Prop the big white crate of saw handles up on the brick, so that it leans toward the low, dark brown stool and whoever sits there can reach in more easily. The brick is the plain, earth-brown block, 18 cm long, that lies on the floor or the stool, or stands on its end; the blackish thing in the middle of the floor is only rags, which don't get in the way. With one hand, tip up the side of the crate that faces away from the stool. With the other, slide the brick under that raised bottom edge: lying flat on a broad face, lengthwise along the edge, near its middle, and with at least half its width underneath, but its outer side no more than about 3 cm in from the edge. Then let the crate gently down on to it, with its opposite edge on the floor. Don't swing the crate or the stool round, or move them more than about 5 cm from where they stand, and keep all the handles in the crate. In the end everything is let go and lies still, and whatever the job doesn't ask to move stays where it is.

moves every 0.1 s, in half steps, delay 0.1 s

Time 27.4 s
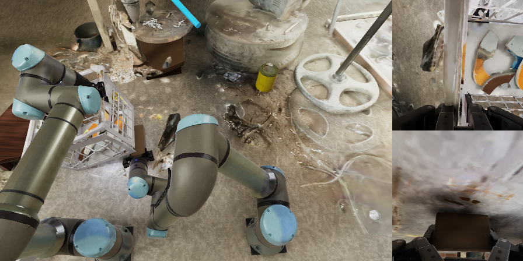C557 R420753384476555580404500471072 L403674399528591531407534484015

R496500498500500500513
R498502500500500500513
R498502500500500500511
hold
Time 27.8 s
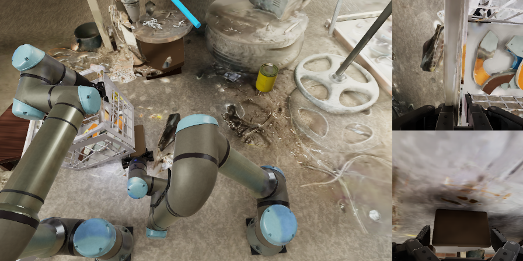C557 R419753384476555580404500471085 L403674399528591531407534484015

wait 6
R503500488
R507500476
R510498467
R508498468
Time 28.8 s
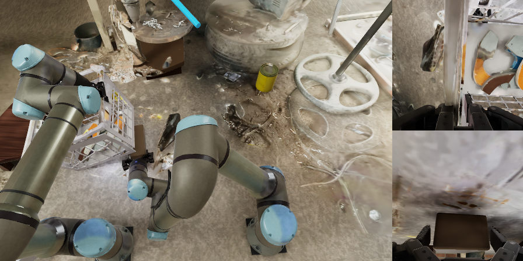C557 R420754382476555580404500471085 L403674399528591531407534484015

R508498468
R508498468
R510496467
R509496472
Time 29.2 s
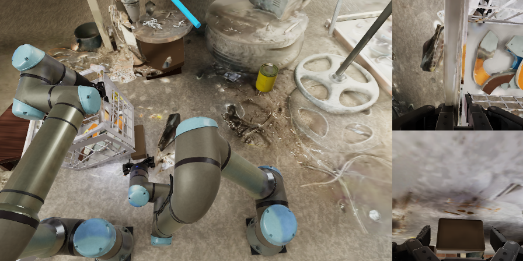C557 R422754376476555580404500471085 L403674399528591531407534484015

R511496471
R515496473
R519496473
R521496473
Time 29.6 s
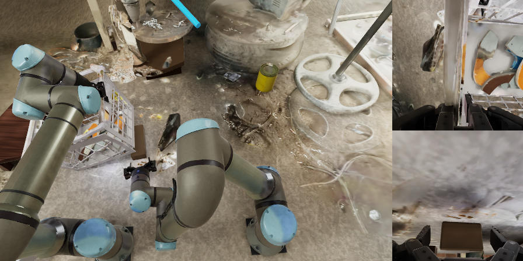C557 R424753371476555580404500471085 L403674399528591531407534484015

R521494473
R521494473
R519494473
R521492481
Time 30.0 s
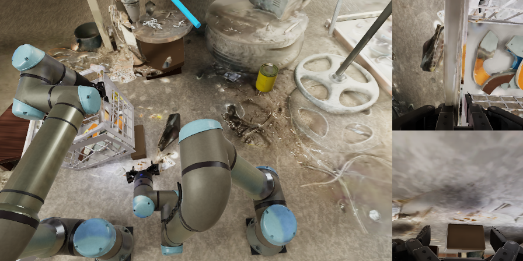C557 R428753367476555580404500471085 L403674399528591531407534484015

R525486489
R528482497
R528480497
R528482497
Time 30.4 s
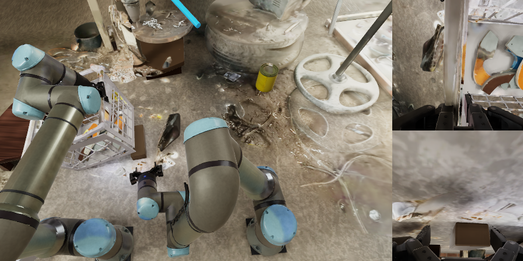C557 R433751365476555580404500471085 L403674399528591531407534484015

R530482496
R528482497
R524484497
R548458508
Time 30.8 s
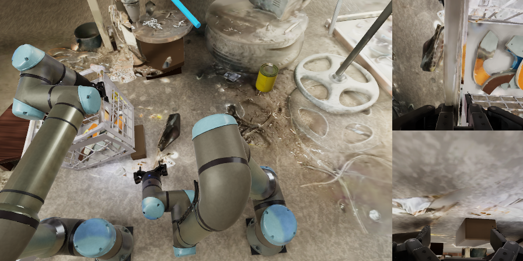C557 R438748364476555580404500471085 L403674399528591531407534484015

R575430518
R561440517
R524474507
hold
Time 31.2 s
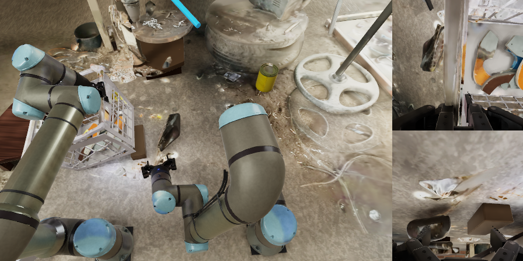C557 R448739367476555580404500471085 L403674399528591531407534484015

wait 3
L508506502500500502500
L518514503498500506500
L526520505499500510500
L524518503499498510500
L516512501500498506500
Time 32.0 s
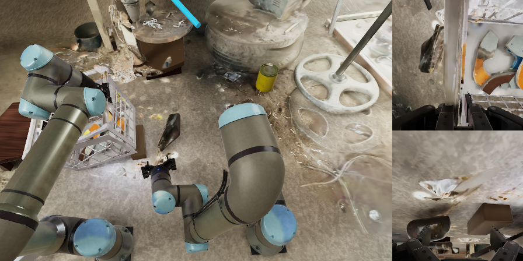C557 R448739367476555580404500471085 L405676399526592530406531484015

L516512501498500506500
L518516503498500506500
L524522503498500508500
L524522505498500508500
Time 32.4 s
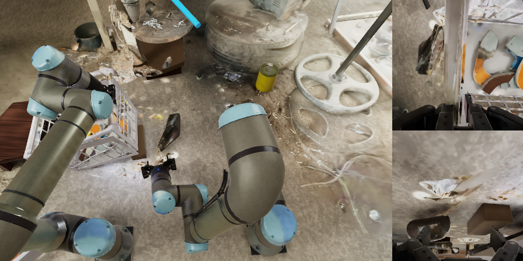C557 R448739366476555580404500471085 L409679400521593530405527484015

L524522503499500510500
L524520503499500510500
L524522503499498510500
L522520505498500508500
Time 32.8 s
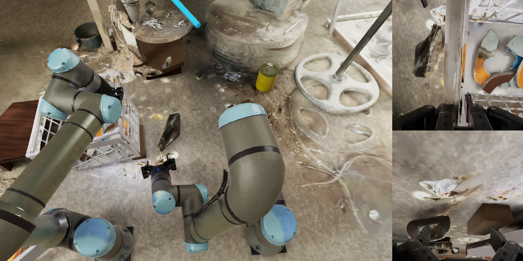C557 R448739366476555580404500471085 L414683400515594529404521483015

L520522505498500508500
L520522503498500508500
L522522503499498510500
L518518503498498506500
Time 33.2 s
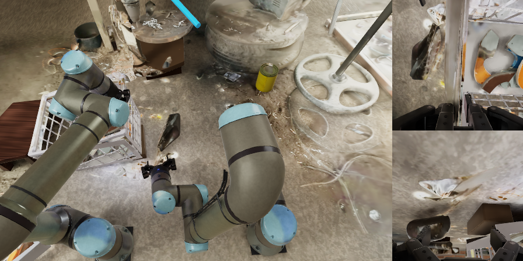C557 R448739366476555580404500471085 L418687401510595528403516483015

L514516501498500506500
L510516501
L510514501498500506500
L508512502
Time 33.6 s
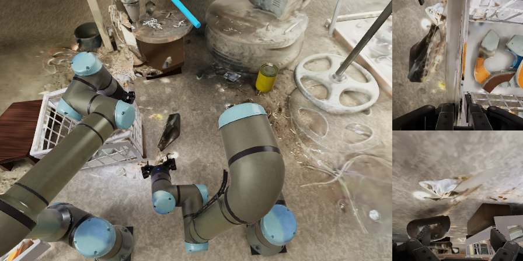C557 R448739366476555580404500471085 L420689401507596528402512483015

L506506500500500502540
L504502500500500500540
L502500500500500500540
L502500500500500500532
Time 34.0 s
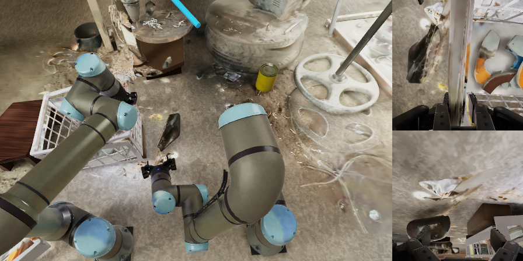C557 R448739366476555580404500471085 L421691402506596527402511483034

L502500500500500500519
L502500500500500500506
hold
hold
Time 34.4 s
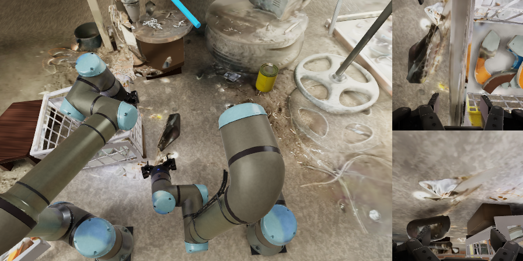C557 R448739366476555580404500471085 L421691402506596527402511483060

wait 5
L498474500
L496450500
L494410500
L492390500
L492374498
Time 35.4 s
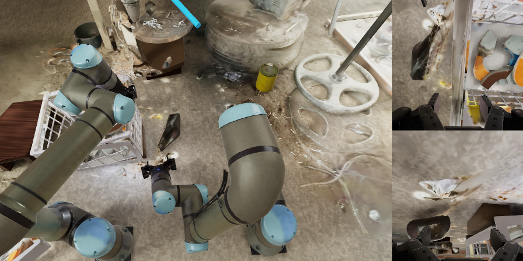C557 R448739366476555580404500471085 L421683402505596527402510483060

L492376498
L494422498
L498466500
hold
